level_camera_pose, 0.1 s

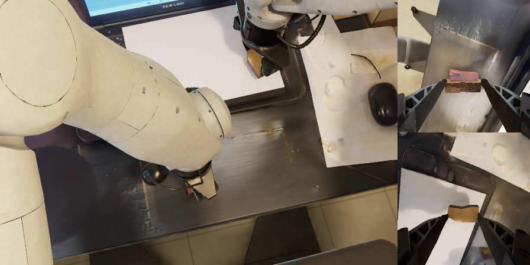R 112 732 392, 0 100 -1, 48 -1 -88, 61. L -18 775 179, 0 100 0, -52 0 85, 79. Camera 817, 0 95 32, 100 0 0
R528683348500600499548499412061 L495694295500600500448500585079

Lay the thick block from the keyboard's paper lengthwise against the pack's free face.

R528683348500600499548499412050 L495690295500600501447499585080
